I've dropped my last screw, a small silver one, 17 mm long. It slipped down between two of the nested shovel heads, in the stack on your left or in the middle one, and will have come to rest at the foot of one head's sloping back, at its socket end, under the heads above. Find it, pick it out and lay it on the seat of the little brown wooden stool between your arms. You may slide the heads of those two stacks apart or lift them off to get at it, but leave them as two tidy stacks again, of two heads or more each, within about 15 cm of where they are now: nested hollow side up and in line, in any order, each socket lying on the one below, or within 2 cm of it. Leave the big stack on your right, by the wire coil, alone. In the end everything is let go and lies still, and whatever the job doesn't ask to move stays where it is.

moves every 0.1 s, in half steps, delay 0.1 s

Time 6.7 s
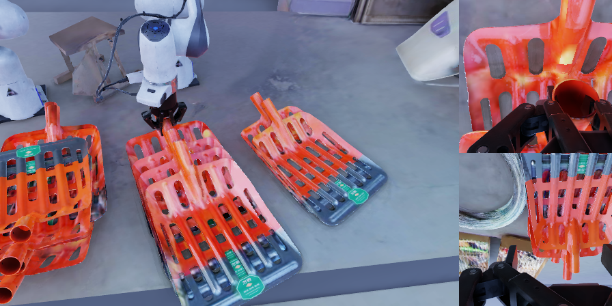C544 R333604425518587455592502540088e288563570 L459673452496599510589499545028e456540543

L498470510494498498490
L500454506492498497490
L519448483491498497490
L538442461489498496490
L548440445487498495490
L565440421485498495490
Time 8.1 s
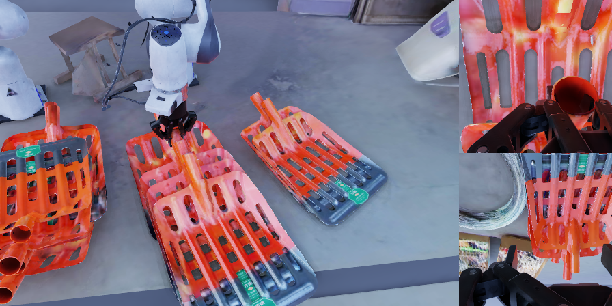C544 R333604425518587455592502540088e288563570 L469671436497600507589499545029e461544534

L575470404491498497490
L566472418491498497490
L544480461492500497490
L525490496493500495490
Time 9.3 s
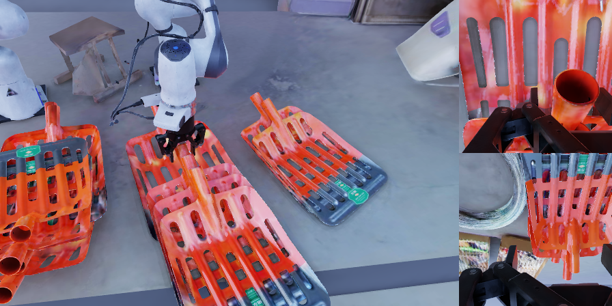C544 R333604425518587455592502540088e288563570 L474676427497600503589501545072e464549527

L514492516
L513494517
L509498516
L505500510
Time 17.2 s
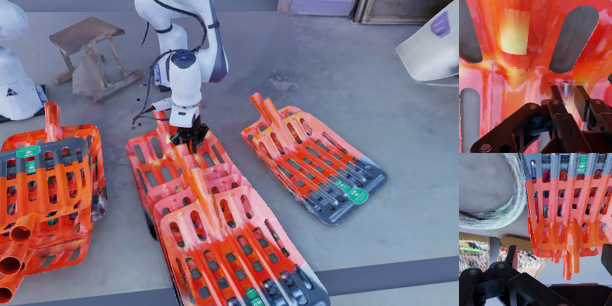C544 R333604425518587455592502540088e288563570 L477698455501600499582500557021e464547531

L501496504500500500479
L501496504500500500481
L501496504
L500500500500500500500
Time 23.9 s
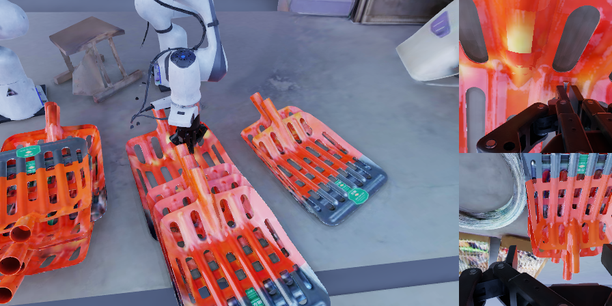C544 R333604425518587455592502540088e288563570 L476697455500600500583500556004e464546531

hold
hold
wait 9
L500488500500500500514
L500476500500502500507
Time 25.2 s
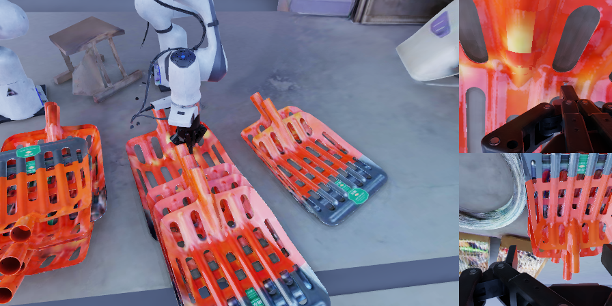C544 R333604425518587455592502540088e288563570 L476697455500600500583500556001e463546532

L499468502500504500517
L497464501499506502506
L497474503499506502512
L495486502
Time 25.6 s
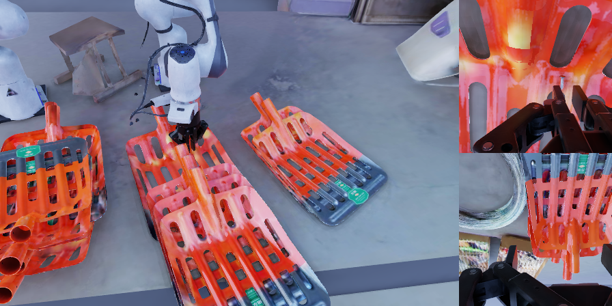C544 R333604425518587455592502540088e288563570 L477693455501600500583499556017e463545534

L495496502
L495502502
L496502501
L496502501
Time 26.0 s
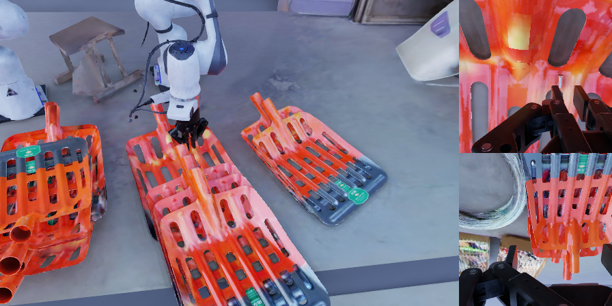C544 R333604425518587455592502540088e288563570 L477692455501600500583499555019e462544535

L496502499
hold
hold
hold
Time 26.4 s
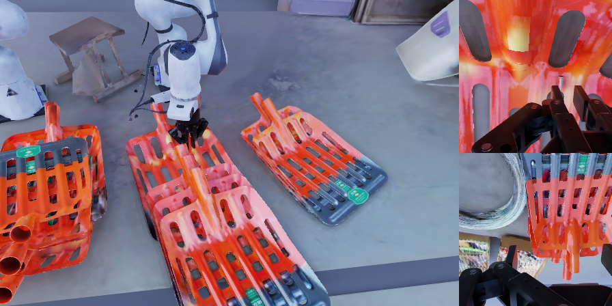C544 R333604425518587455592502540088e288563570 L476692455500600500584500554019e462544535

hold
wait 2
L497510503
L496518505
L494522506
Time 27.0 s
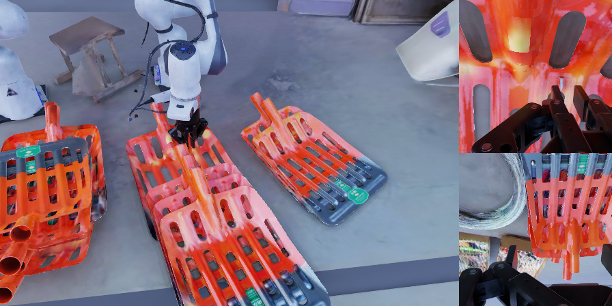C544 R333604425518587455592502540088e288563570 L476692456500600501584500554019e462544535

L494524504
L496526499
L498528495
L499530491
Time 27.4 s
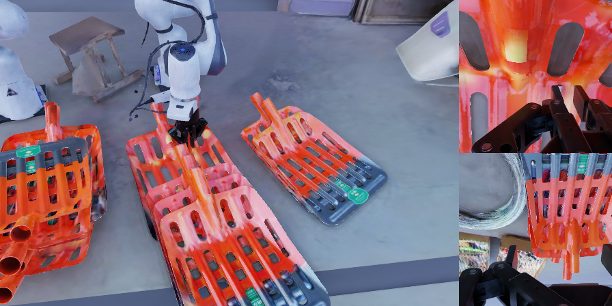C544 R333604425518587455592502540088e288563570 L475693457500600501584500554019e462544535

L500532489
L500530489
L502524490
L502520488
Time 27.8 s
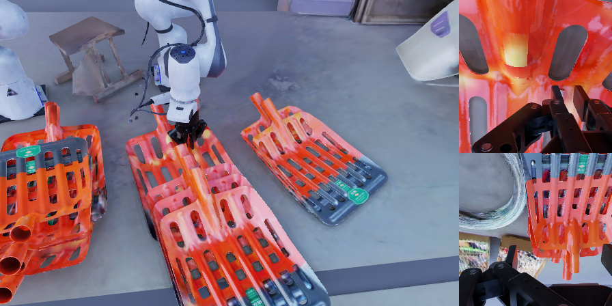C544 R333604425518587455592502540088e288563570 L475695458499600501584500554019e463545534

L502516488
L502516488
L502516488
L503514491
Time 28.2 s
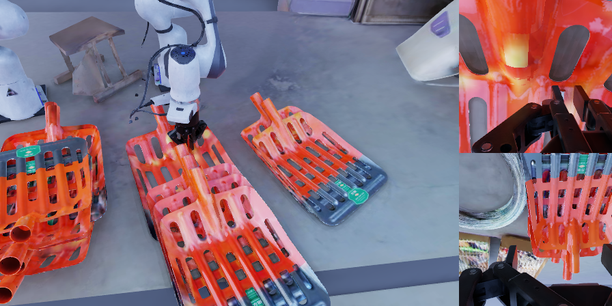C544 R333604425518587455592502540088e288563570 L475696457499600500584501554019e463545533

L503512491
L503506491
L501502492
L500498494
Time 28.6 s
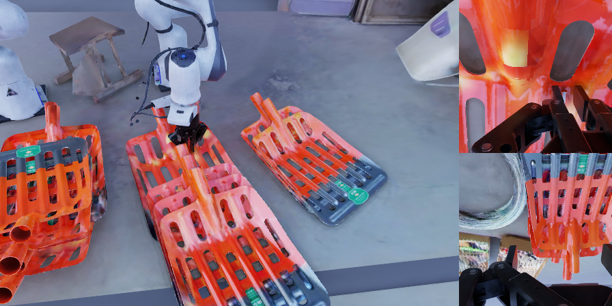C544 R333604425518587455592502540088e288563570 L475698456499600500584500554019e464546532

hold
hold
L501498504
L501498504
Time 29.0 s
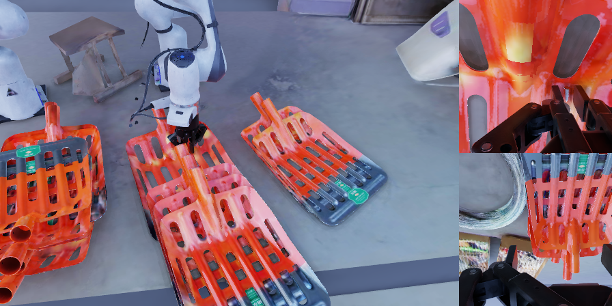C544 R333604425518587455592502540088e288563570 L475698456500600500584500554019e464546531

L501498504
L501498504
L501498504
L501498504
L501498504
L501498504500500500481
L501498504500500500481
L499498504500500500483
L499498504
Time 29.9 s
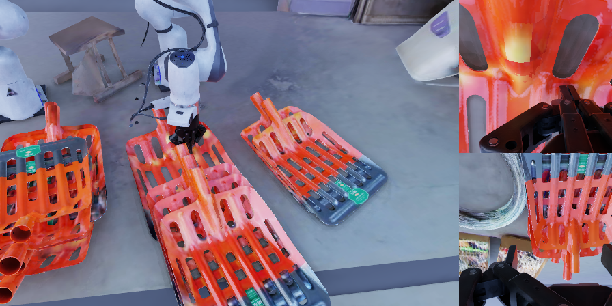C544 R333604425518587455592502540088e288563570 L475698456500600500584500554001e464546531

L497498503
L497498503
L497498503
L497498503
L497498503
L497498503
L497498503
L497498503
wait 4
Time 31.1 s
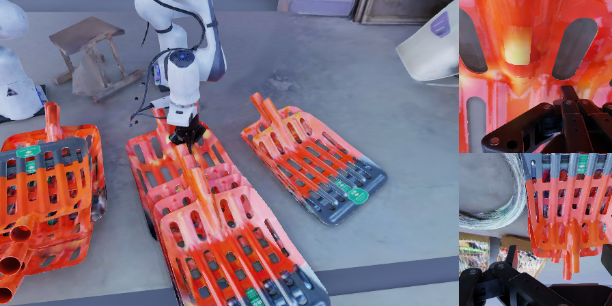C544 R333604425518587455592502540088e288563570 L475698456500600500584500554000e463546531

hold
L503498497
L503498497
L503498497
L503498497
L503498497
L503498497
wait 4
L504486495500500500514
L503474491500500500506
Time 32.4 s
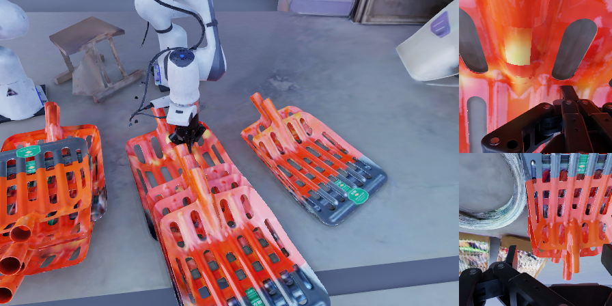C544 R333604425518587455592502540088e288563570 L475698456500600500584500554001e463546532

L506464483500500500516
L506460479
L502470482502500501510
L498484489
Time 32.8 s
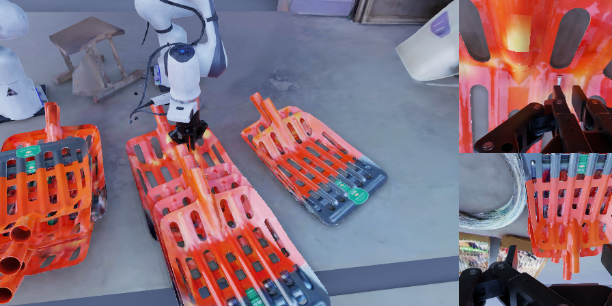C544 R333604425518587455592502540088e288563570 L477693454501600499584500554016e463545534

L494496494
L493502495
L492504497
L493504495
L493502495
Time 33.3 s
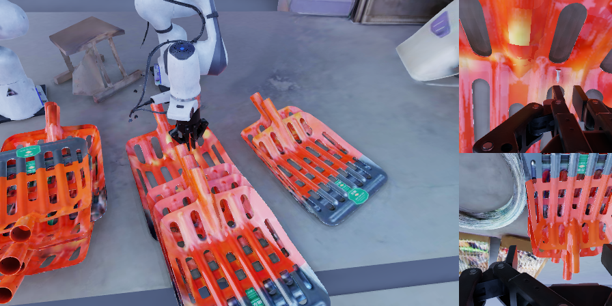C544 R333604425518587455592502540088e288563570 L477691454501600500584499555017e462544535

L496502494
L498504495
L501504496
L501506498
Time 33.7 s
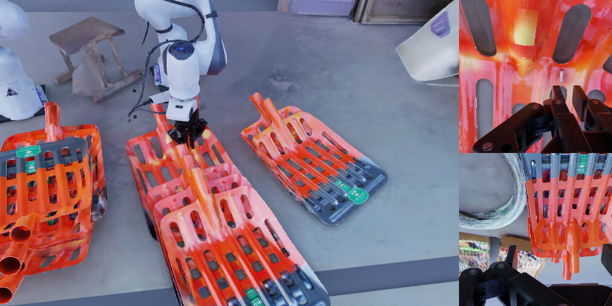C544 R333604425518587455592502540088e288563570 L476691453501600500584500555017e462544535

L501506498
L501506498
L501506498
L499516502
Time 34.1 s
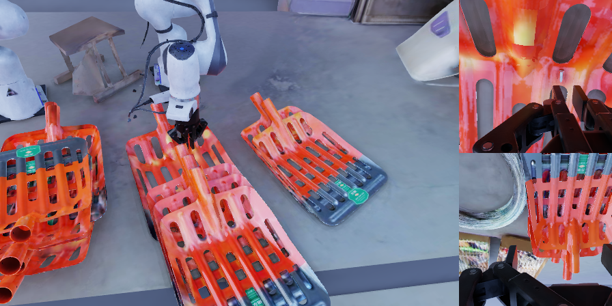C544 R333604425518587455592502540088e288563570 L476691453500600500584500554017e462544535

L498524506
L497528508
L498526506
L499524502
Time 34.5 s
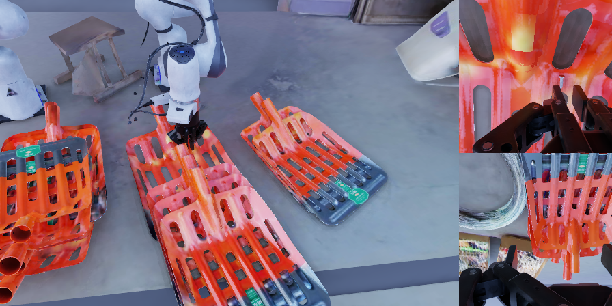C544 R333604425518587455592502540088e288563570 L475694455500600502584499554017e463545533

L502522501
L502516501
L504516499
L504516499
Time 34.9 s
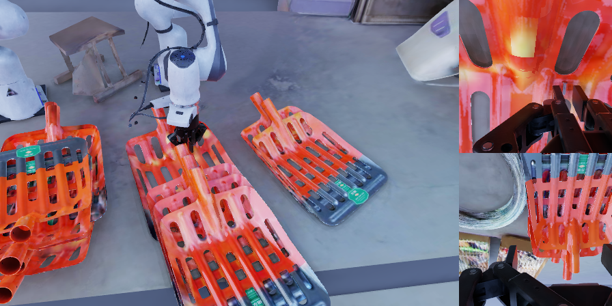C544 R333604425518587455592502540088e288563570 L475697455499600502584500554017e463546531

L504514499
L506510500
L507506498
L507502498
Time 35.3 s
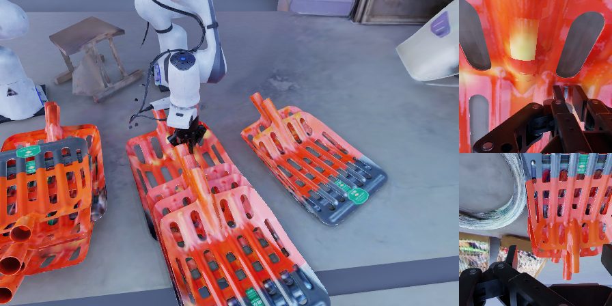C544 R333604425518587455592502540088e288563570 L475698455499600502584500554017e464547530

L507500498
L507500498
L504502499
hold
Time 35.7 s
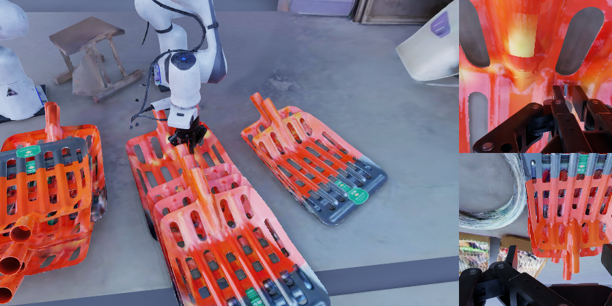C544 R333604425518587455592502540088e288563570 L476698454499600500584501554017e464547530

L499502504
L496502505
L495500502
L497498501
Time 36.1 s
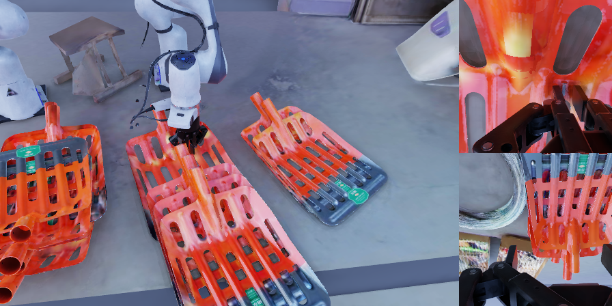C544 R333604425518587455592502540088e288563570 L476699455500600500584500554017e464547530

hold
hold
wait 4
L498498499500502500494
L496496499500502500494
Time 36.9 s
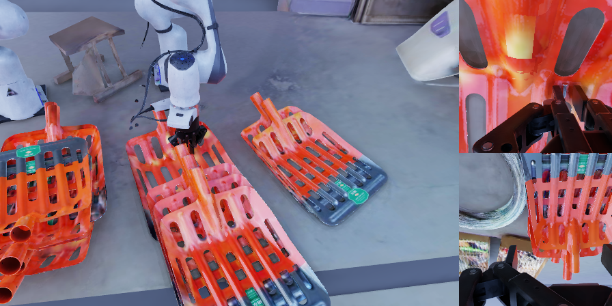C544 R333604425518587455592502540088e288563570 L475699455500600500584500554016e464547530

L496498499500502500495
L496498499
L496498499
L496498499
L496498499
L498498499
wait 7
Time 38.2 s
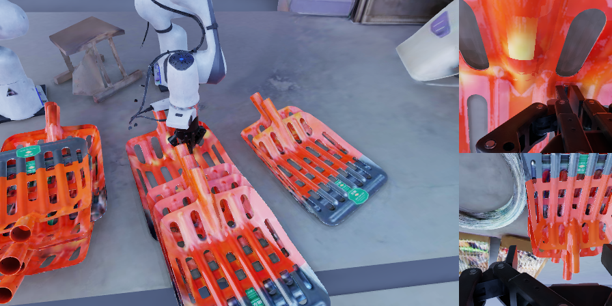C544 R333604425518587455592502540088e288563570 L475699455500600500584500554010e464547530

L500498500500500500489
L500498500500500500489
L500498500500500500490
L500498500500500500495
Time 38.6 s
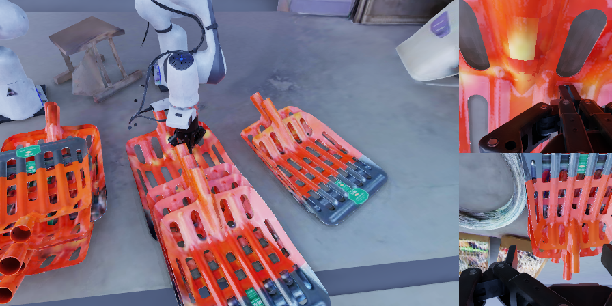C544 R333604425518587455592502540088e288563570 L475699455500600500584500554004e463547530

L500498500500500500495
L500498500500500500495
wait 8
L502466501
L502432501
L501386503
L499350502
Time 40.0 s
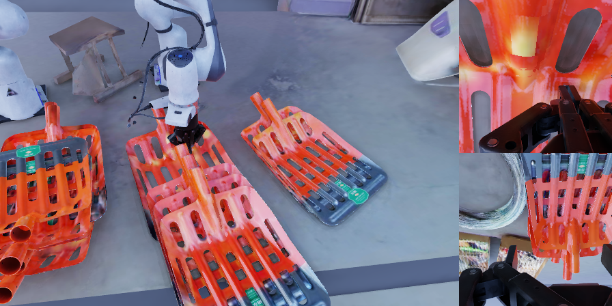C544 R333604425518587455592502540088e288563570 L475695454501600500585499553004e462545533

L495330509
L488324515
L464334536499506504495
L442348555499510504495
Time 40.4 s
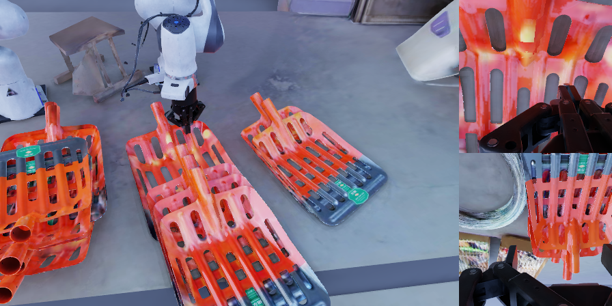C544 R333604425518587455592502540088e288563570 L475670455502600501585498553004e456538550

L411374581498516506495
L387396601498520506495
L372410617496524505495
L368414622497526503495
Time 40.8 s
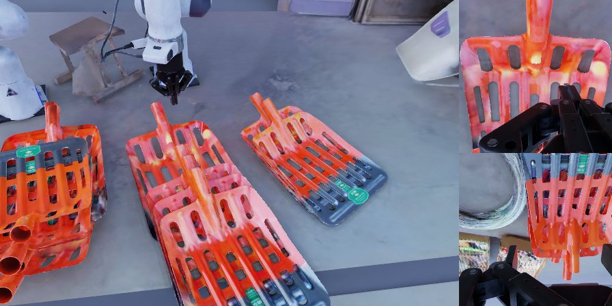C544 R333604425518587455592502540088e288563570 L463650465501600502589498546004e447535571

L368416624495526502495
L368416622494526504495
L365422619494528504495
L364428617494530506495
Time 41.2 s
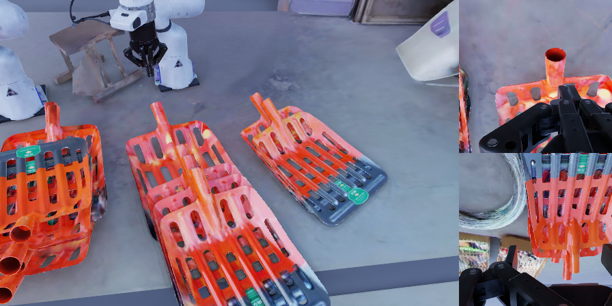C544 R333604425518587455592502540088e288563570 L443638483502600503594497534004e442539596

L357440612495532507495
L353450611495534507495
L346468608496538505495
L343482605496540505495
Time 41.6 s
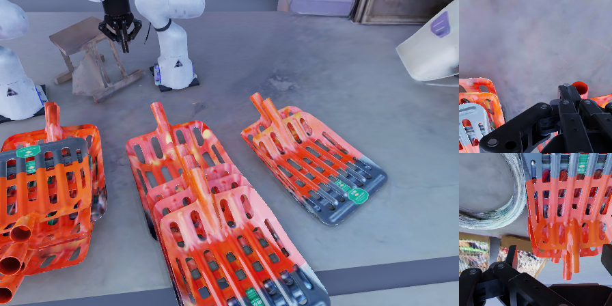C544 R333604425518587455592502540088e288563570 L419627502502600501599497515004e446548616

L348494609498540506495
L355498613500540506495
L368500618500538506495
L377500623500538506495
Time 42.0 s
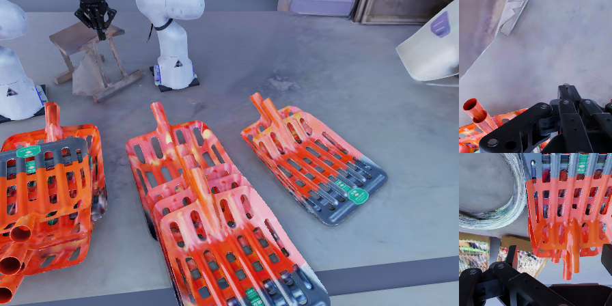C544 R333604425518587455592502540088e288563570 L400627516503600500600497495004e452553623

L388498627500536506495
L397494633500536506495
L404496629501534509495
L409500627501532509495
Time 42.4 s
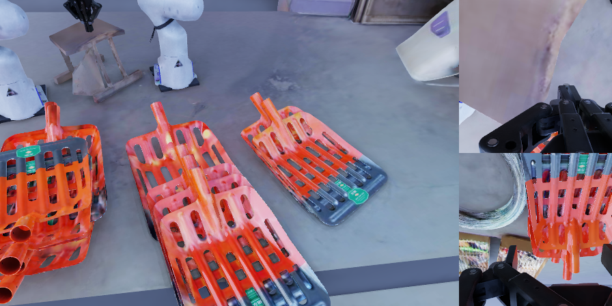C544 R333604425518587455592502540088e288563570 L383629538503600499596497473004e461556626

L431518596502524507495
L450534567502516507495
L466542535502508507495
L476550515502502507495
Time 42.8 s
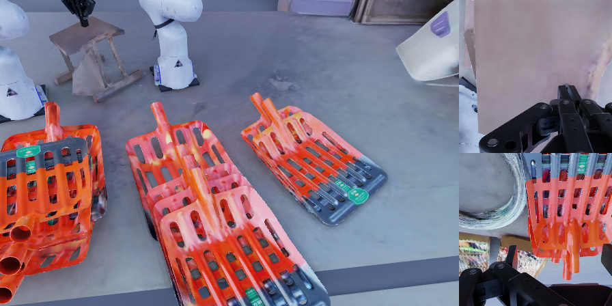C544 R333604425518587455592502540088e288563570 L376633549504600499593496463004e465558628

L481536506504500508495
L481522506504500508495
L478508507505500510495
L476502508505502510495
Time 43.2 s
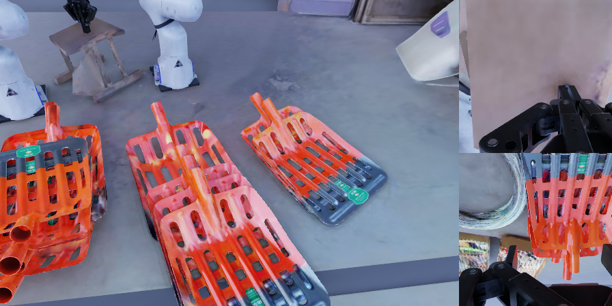C544 R333604425518587455592502540088e288563570 L377638549504600498593495463004e465559628

L476500508505502510495
L478500509505502508495
L482500508504502506495
L487500506505502504495
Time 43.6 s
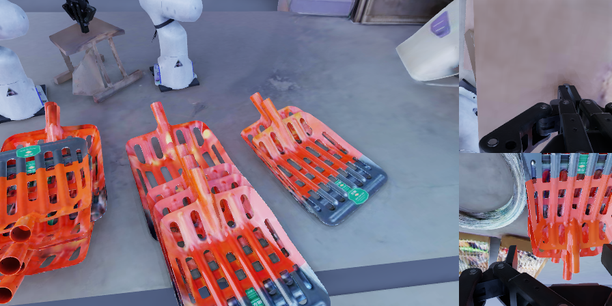C544 R333604425518587455592502540088e288563570 L375638550502600498593498463004e465559628

L492502504
L495502502
hold
hold
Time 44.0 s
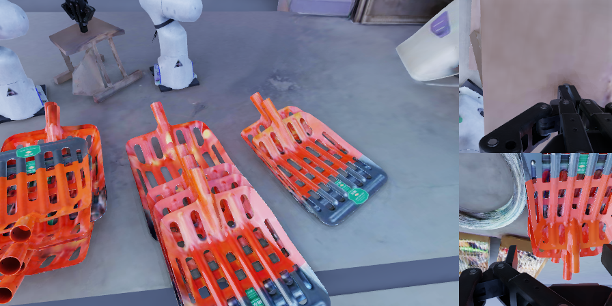C544 R333604425518587455592502540088e288563570 L374638551500600500593500463004e465558627

hold
hold
hold
L500496500
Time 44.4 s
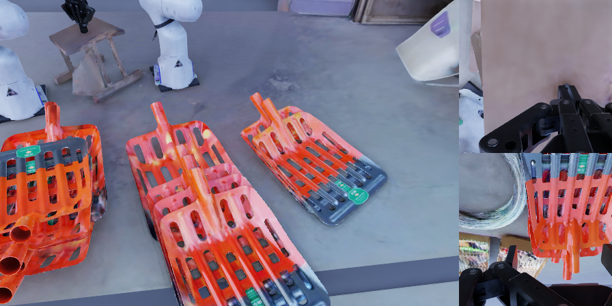C544 R333604425518587455592502540088e288563570 L374638551500600501593500463004e465557626

L500496500
L500498500
L500500500
L501500498498500499519
L501500498498500499519
L501500498498500499519
L501502498498500499507
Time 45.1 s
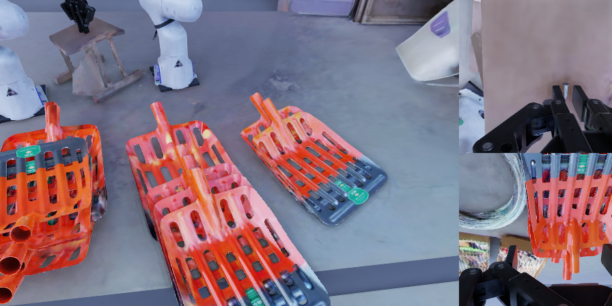C544 R333604425518587455592502540088e288563570 L374638551500600501593500462023e465557626

hold
hold
hold
hold
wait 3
